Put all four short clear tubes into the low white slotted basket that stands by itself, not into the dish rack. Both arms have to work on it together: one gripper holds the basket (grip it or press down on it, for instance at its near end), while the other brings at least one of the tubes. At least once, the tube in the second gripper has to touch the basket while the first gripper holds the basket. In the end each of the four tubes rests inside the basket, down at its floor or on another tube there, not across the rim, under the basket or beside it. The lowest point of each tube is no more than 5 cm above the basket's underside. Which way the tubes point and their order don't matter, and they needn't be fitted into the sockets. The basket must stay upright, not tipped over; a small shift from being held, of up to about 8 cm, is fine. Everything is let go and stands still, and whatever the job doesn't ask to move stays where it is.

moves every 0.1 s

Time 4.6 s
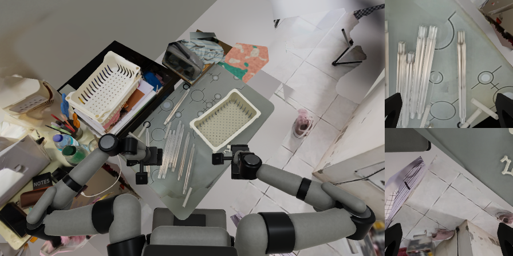C568 R550750315501600501503499600089e602662261 L458750318503600500400503497089e397693258

R503502509500497501489 L495504508500495500489
R508504518500493501489 L490509516500490500489
R516507535500488503482 L481516531500481501482
R519508546501484504489 L476520540500475501489e505502510
R524511553501482504483 L472524546500471501482e507502514
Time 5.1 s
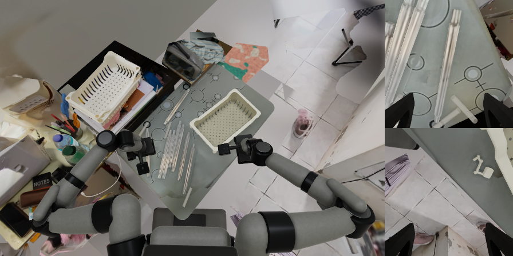C568 R555752331495600503484496599063e602664263 L450758330501600499405501469063e400697260

R521513551499481504490 L471520551502471501489
R520514552498480504483 L473518552503471500483
R519514553498480505489 L477522546501472499489e516514520
R517515551497480505494 L479518540501476500483e515506521
R516515548497480505500 L482512537502480500489
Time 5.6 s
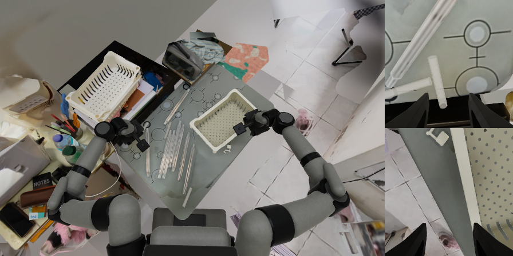C568 R568756360485599500451493587043e596676277 L436769351499600500430499429034e406702268

R510514539497483504500 L489506529502486500494
R505513532497486503500 L493506520501490499500
R500511521497489502500 L496501511501495499500e502492509
R496509513497492502500 L497498507e498487506
R493504506498495501500 L497496504
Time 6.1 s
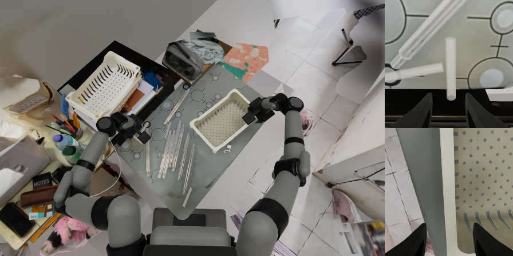C568 R573760373482598495438492578043e578686294 L435771357500600500437500422031e409702273

R492503500 L495497503
R497502498 L497500501
R501502497 L498500501
R501502497
R501502497
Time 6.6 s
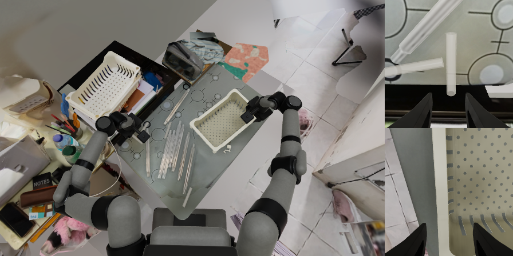C568 R571760374480598495437491577043e575686296 L434771358500600501438501421031e409701273

R502501498
R501501499
hold
hold
hold
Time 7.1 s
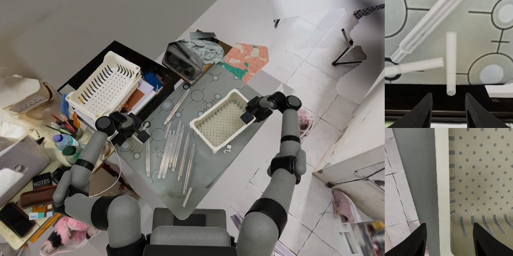C568 R571760374481598494436493576043e575686296 L434771358500600501438501421031e409701273

hold
hold
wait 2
R500509497 L495508502
R500518495500498500500 L491516504
R499527494 L493525503499500500500
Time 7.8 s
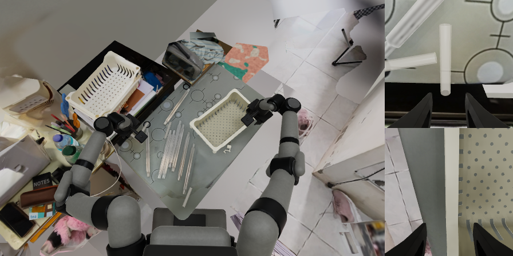C568 R573764372483598493435494576043e574689296 L431775359499600500440500420031e410702274

R493530496 L500528504
R491525498 L503524503
R490519500 L504518501
R492511502 L504512500
R493507503 L503511499
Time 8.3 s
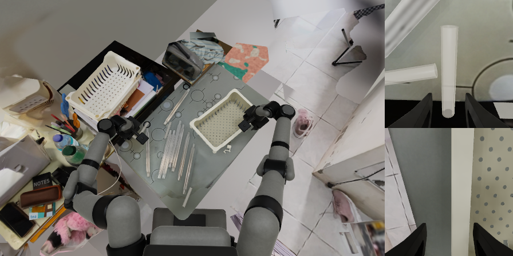C568 R571774370483598492435495576043e570697296 L431783360500600501440501420031e414706276

R495503503501500501465 L502507499
R495501502501500501465 L503503499
R497500502501499501478 L502502499
R499500502 L502501499
L502502499
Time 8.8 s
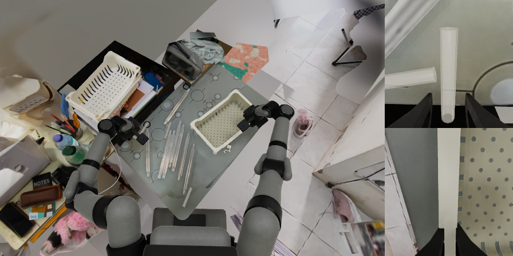C568 R570775371483598493434494575009e568697297 L431785360500600501440500420031e414706276

L502502499
hold
hold
hold
hold
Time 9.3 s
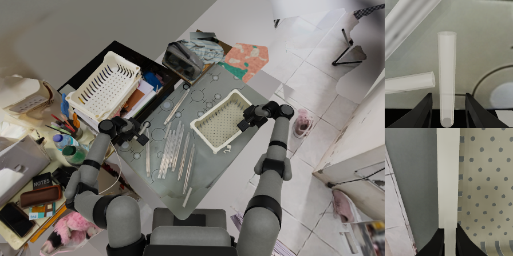C568 R570775371483598494434493575009e568698297 L431785360500600500439500421031e414707276

L500499501500500500477
L500500500500500500477
L500500500500500500489
hold
hold
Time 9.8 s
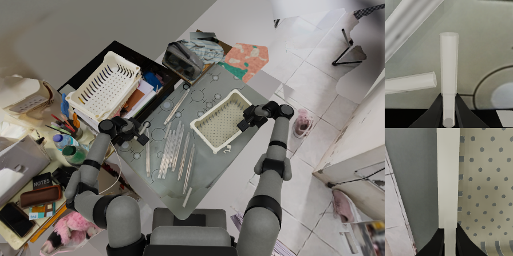C568 R570775371483598494434493575009e568698297 L431785360500600500439500421010e414707276

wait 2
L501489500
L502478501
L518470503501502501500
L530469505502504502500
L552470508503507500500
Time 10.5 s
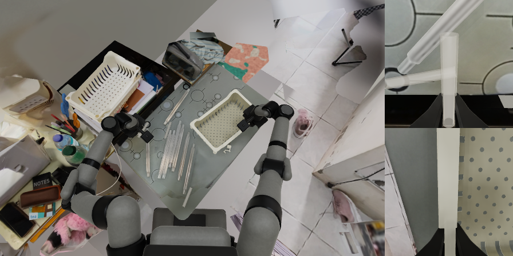C568 R570775371483598494434493575009e568698297 L437776361499600503437502423010e413705275

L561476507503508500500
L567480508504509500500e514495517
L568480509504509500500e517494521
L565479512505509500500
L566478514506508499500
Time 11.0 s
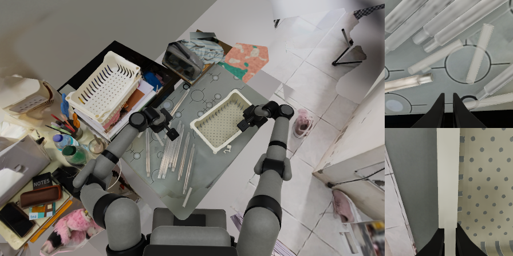C568 R570775371483598494434493575009e568698297 L471765365501599510425507434008e421704283

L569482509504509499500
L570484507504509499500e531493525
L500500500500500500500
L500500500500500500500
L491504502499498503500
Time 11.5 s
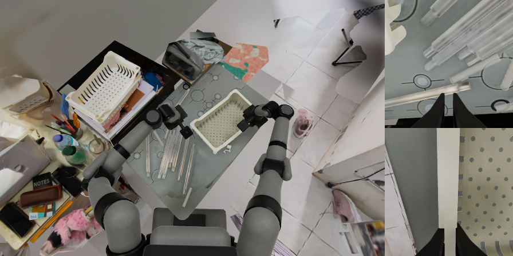C568 R570775371483598494434493575009e568698297 L484762368502599514422510439008e427703289

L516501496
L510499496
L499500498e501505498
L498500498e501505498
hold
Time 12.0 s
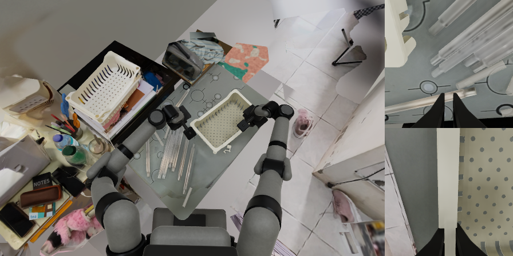C568 R570775371483598494434493575009e568698297 L488762367502599513421510440008e429704289

L502501498
hold
L491503496498501500511
L481506493496503500511
L463511488493504499520
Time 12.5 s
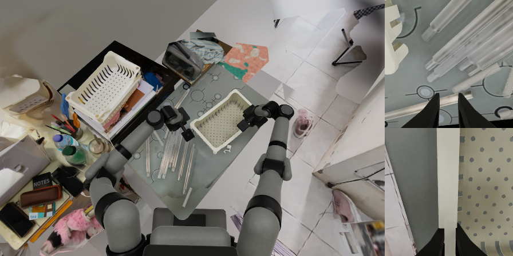C568 R570775371483598494434493575009e568698297 L487763365503599511418509443017e428704289

L449515487491504500514e478481493
L447517487491503501508e480479495
L454512490493503501500
L470504495496503500500
L480503498497501499500
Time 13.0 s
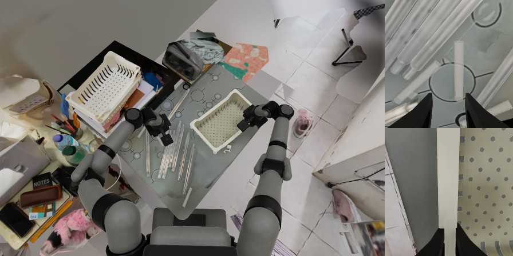C568 R570775371483598494434493575009e568698297 L466770358502600496414500449031e420698286

L488500501
L494498503e498492502
L498497503e499493502
L498497503
L497499503
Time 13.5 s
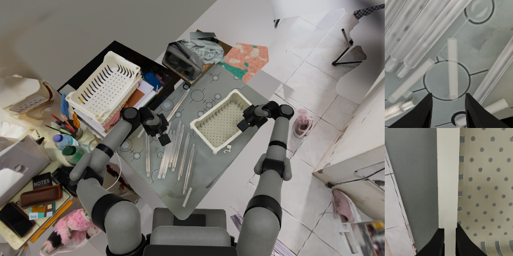C568 R570775371483598494434493575009e568698297 L464770358503600494414499449031e420696286

L498499502
L498499502
L500499502
L500499502
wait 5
L498509501
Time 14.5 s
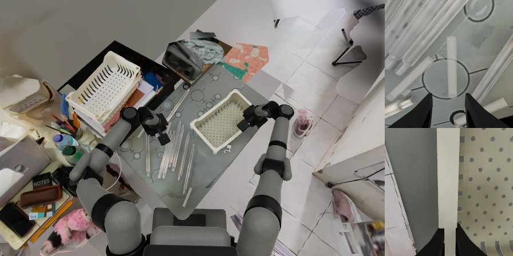C568 R570775371483598494434493575009e568698297 L463770359503600495414500448031e420696287

L496518501501499500500
L496529499
L499536496
L501531495
L504522496
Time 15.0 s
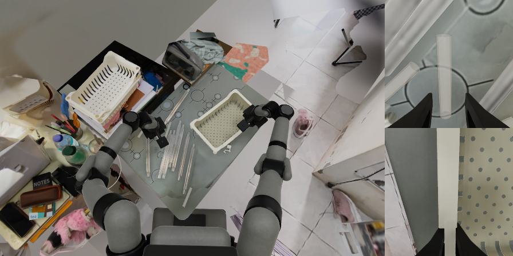C568 R570775371483598494434493575009e568698297 L460782359503600496415500447031e423701287

L505514498
L503511498
L502508496
L502504497
L502503498
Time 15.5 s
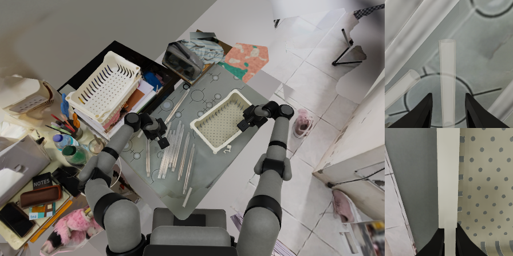C568 R570775371483598494434493575009e568698297 L461785359503600496415500447031e424702287

L502503498
L502503498
L501502497
L500501498
hold
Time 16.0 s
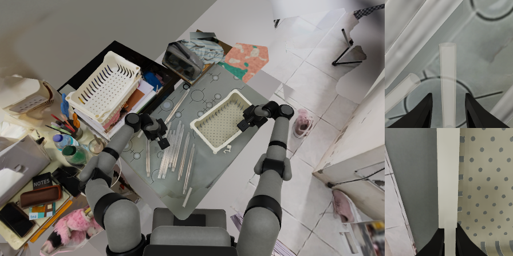C568 R570775371483598494434493575009e568698297 L461785359503600496415500447031e425703287

hold
L500501499500499500493
L501503499500500500493
L501502500500500500480
L499501500500500500484
L500501500500499500492
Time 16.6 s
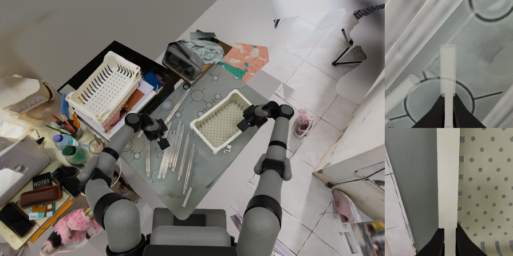C568 R570775371483598494434493575009e568698297 L461785359503600496415500448009e424703287

L500500499
hold
hold
hold
L500489499
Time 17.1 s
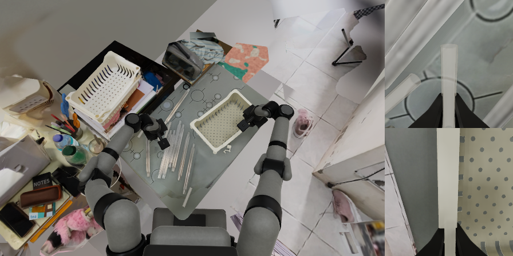C568 R570775371483598494434493575009e568698297 L462785359504600496415501447010e424702287

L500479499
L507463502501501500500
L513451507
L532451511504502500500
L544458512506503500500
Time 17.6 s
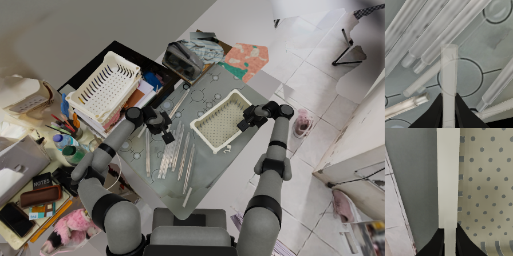C568 R570775371483598494434493575009e568698297 L470767361504600499415503448008e422697288

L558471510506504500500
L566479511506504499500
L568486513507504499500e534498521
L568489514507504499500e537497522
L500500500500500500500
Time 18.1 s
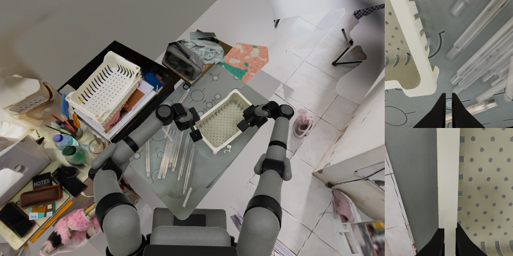C568 R570775371483598494434493575009e568698297 L500760363507600507412509454006e434697295

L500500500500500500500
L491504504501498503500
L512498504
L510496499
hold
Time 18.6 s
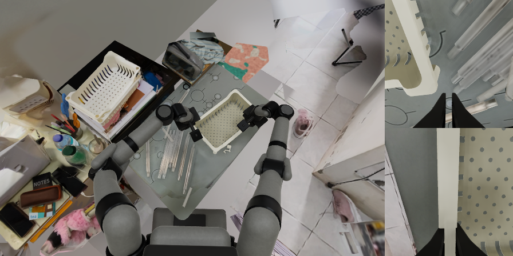C568 R570775371483598494434493575009e568698297 L498760364506600508412509453006e433697295

hold
hold
L491501497499498501514
L481503494498496502514
L465507490496493503520
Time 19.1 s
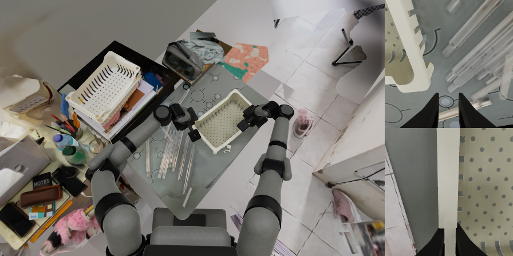C568 R570775371483598494434493575009e568698297 L494760363505600507414508450021e431696294

L454511486495491505513
L455514485495491505508e476487487
L460515486496493504500e480487489
L474511494498496501500
L483507502
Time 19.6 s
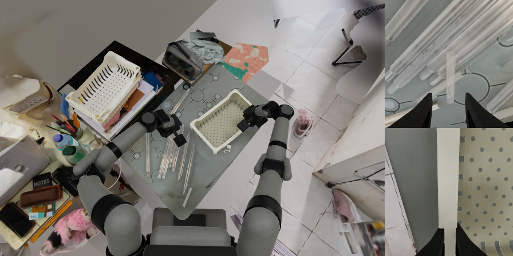C568 R570775371483598494434493575009e568698297 L477767357498600500419499441031e422693289

L494504502
L498502501
L498501502
L498500502
L499500502
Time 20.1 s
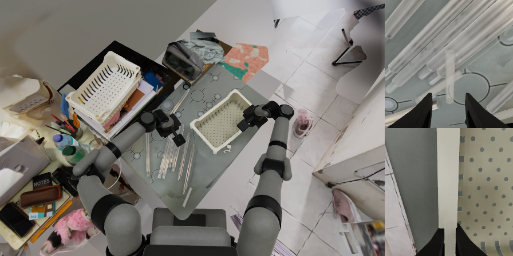C568 R570775371483598494434493575009e568698297 L476767357499600501420499441031e422693288

hold
hold
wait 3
L500509498501500501500
L501518496
L502527494501500502500
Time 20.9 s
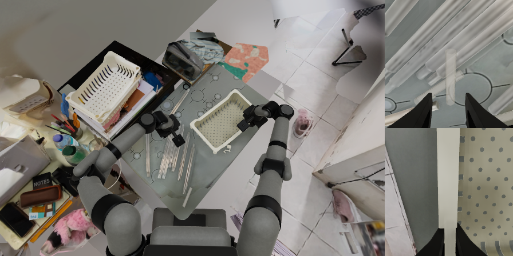C568 R570775371483598494434493575009e568698297 L476769358499600502420500440031e422694288

L503532493
L504526494
L502519497
L502512499
L502510498
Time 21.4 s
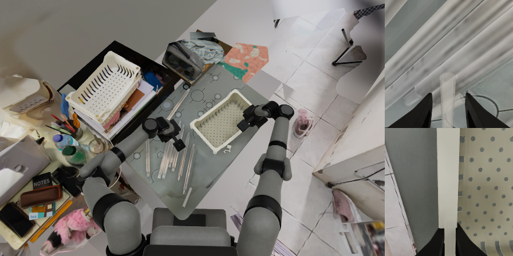C568 R570775371483598494434493575009e568698297 L475781357497600503420499440031e424699288

L503505498
L502503499
L502501499
L502501499
L501501499
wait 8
L500501499500501500493
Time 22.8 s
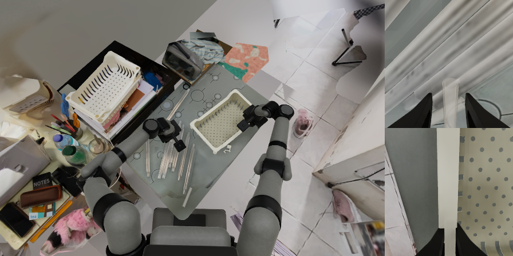C568 R570775371483598494434493575009e568698297 L476782357497600503420500440030e425699288

L500502499500501500493
L500502499500500500480
L498502499500500501484
L498502499500499501492
L499502499
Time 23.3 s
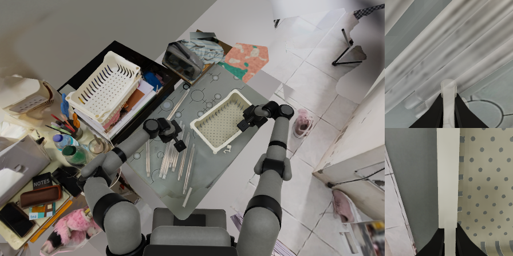C568 R570775371483598494434493575009e568698297 L477782357497600503419500441010e425699288

L500502499
hold
L499501499
L499497499
L500492499
L500493499
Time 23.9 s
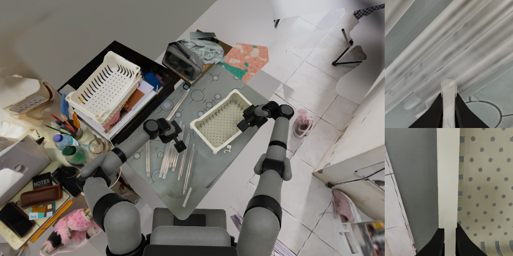C568 R570775371483598494434493575009e568698297 L476782356497600503419499441010e425699288

L500494501
L500494504
L500494504
L500494504
L500494503
L500495503
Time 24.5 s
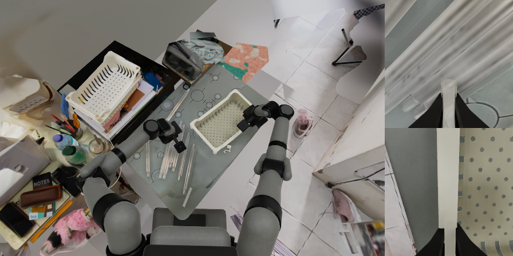C568 R570775371483598494434493575009e568698297 L476781355497600502419499441010e424699288

L500497503
L500497503
L500498502
L500498502
hold
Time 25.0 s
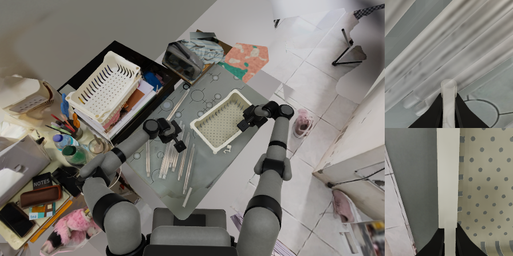C568 R570775371483598494434493575009e568698297 L476781356497600503420499441010e424699288

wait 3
L502489500
L504477501500501499500
L520468506501503497500
L533466509502503495500
L549470509502505493500
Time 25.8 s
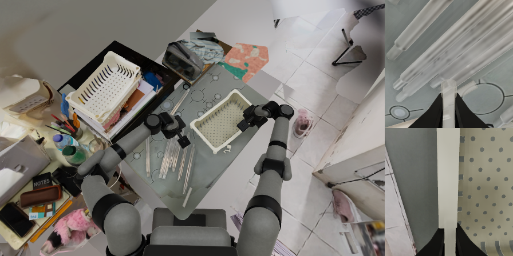C568 R570775371483598494434493575009e568698297 L484769358502600504418503442010e425696290

L559474510502506492500
L561478511502506492500
L559481511502506492500
L560485510502507492500
L562488511501507492500
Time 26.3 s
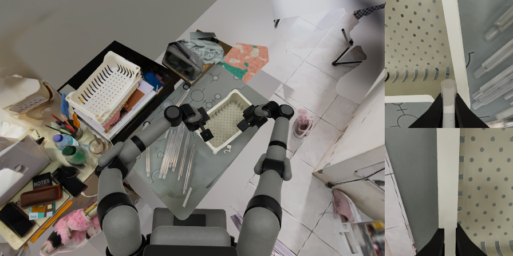C568 R570775371483598494434493575009e568698297 L513759363515599505415516450010e440697297

L562499511501506491500
L563507511502506491500
L554526507502506492500
L546541503501506493500
L529550498499504496500
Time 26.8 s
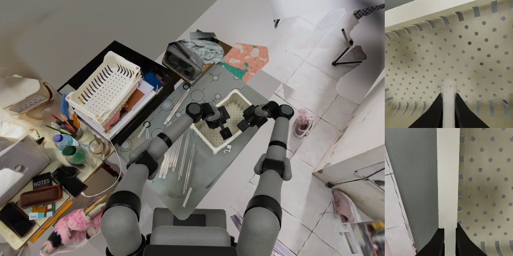C568 R570775371483598494434493575009e568698297 L536766369527596507413528458010e462699302

L518549496499502498500
L512536496
L512527493499502498500
L511516494499502498500
L510514492
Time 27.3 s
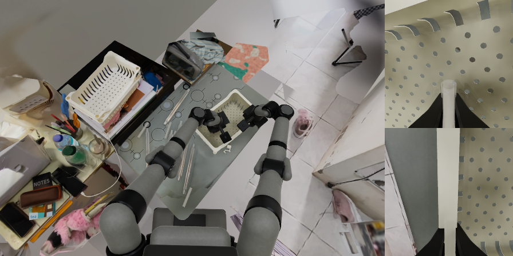C568 R570775371483598494434493575009e568698297 L538783371528596507414528458010e477699301

L508509491
L506506492
L503504494
L501504496
L500505496
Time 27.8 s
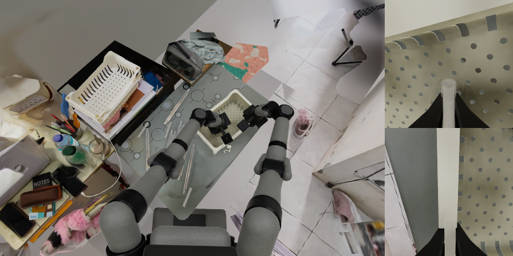C568 R570775371483598494434493575009e568698297 L540783370529595507414529459010e479701301

L500505496
L501504496
L501503496
L500503497
L500502498
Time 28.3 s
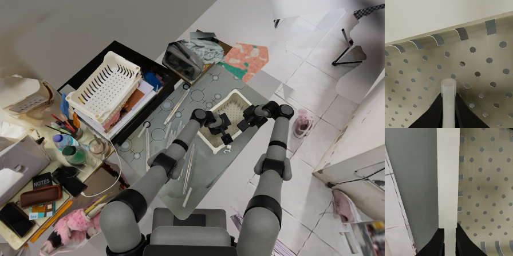C568 R570775371483598494434493575009e568698297 L540784369529595506414529459010e479702300

hold
hold
hold
L499500500500500500511
L499500500500500500511
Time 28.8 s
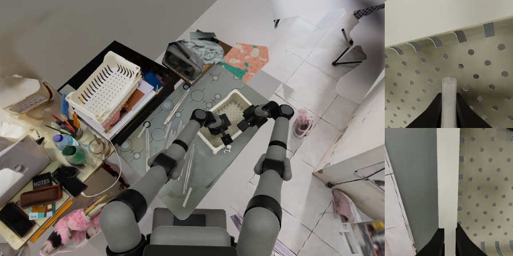C568 R570775371483598494434493575009e568698297 L541784369530595506414529459016e478701301

L500488500500500500507
L498478501
L486460507502501502500
L475447513504502503500e452484506
L462449509504506505500e445490503
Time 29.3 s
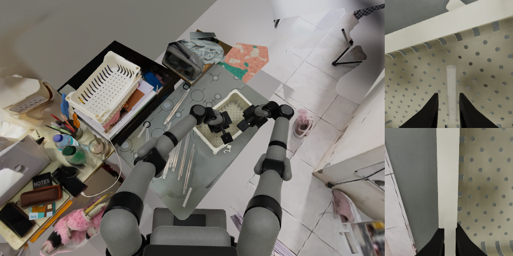C568 R570775371483598494434493575009e568698297 L538770366529596504411528464020e467694303

L451461505503507505500
L441477501503510507512
L441481500503511507512
L443483499504512507507
L444487498505513507500
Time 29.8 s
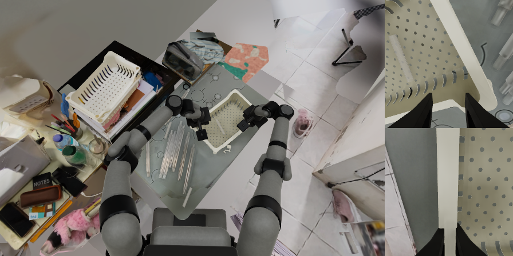C568 R570775371483598494434493575009e568698297 L511760365518598503403519483031e446687302

L443492498505513506500
L443494499505513505500
L444495498505513505500e472494490
L445495498505514505500e473498488
L447497499506513504500
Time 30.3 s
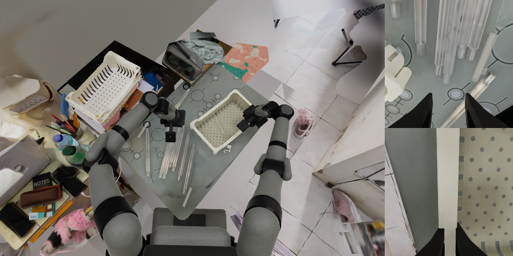C568 R570775371483598494434493575009e568698297 L482759365509599508401508509031e432684297

L445503496505513504500
L447506495505513503500
L447506497506513503500
L448510495505513503500
L449514494505513503500
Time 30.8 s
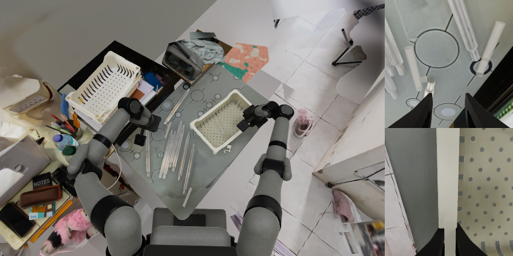C568 R570775371483598494434493575009e568698297 L457763364505599516405500530031e421687290

L456515494504512502500
L463514495504510501500
L476509498504507500500
L486506498503506500500e495485497
L496502500501503499500e499486501
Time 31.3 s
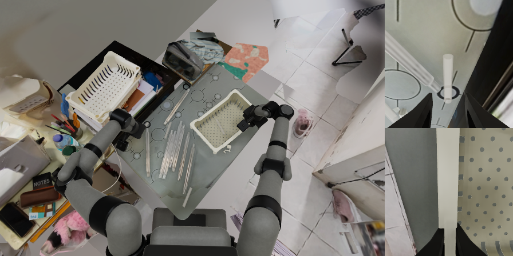C568 R570775371483598494434493575009e568698297 L439772360504598519411495545031e414687284

L498495504
L503488509503500498500
L505491506502501498500
L506494505
L505494505
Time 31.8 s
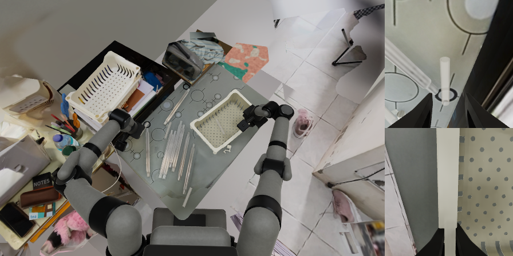C568 R570775371483598494434493575009e568698297 L438771361504598520411495545031e415685285

L503495504
L502497502
L502498501
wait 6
L501509500500500500495
L503518500500500500495
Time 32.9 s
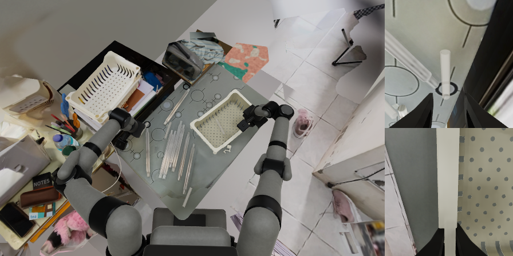C568 R570775371483598494434493575009e568698297 L439770362505598521411495545029e415685285

L503528502
L502535500e516507512
L502530500e517501512
L503519501
L503507508
